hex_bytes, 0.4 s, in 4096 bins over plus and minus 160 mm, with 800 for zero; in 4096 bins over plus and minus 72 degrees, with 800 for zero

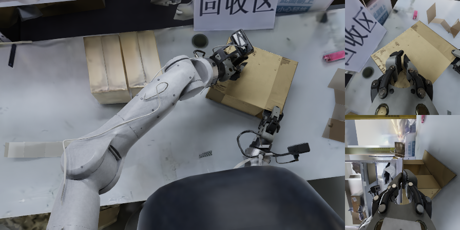R 324 857 218, 43 0 90, 1 100 0, 2. L 218 822 356, 77 50 39, 45 0 -89, 0. Camera 969, 0 97 23, 100 0 0

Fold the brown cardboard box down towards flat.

81480166C80B7FF7F79FE73F7F1859800800800FFB
